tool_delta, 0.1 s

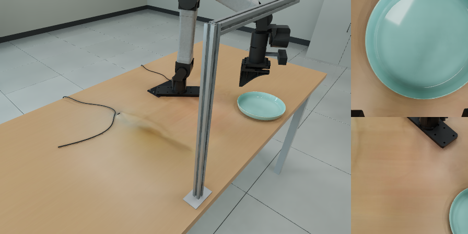R 258 453 847, 4 100 -5, -29 -3 -96, 34. Camera 542, 0 59 80, 100 0 0

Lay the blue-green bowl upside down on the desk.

R514526516517497515501
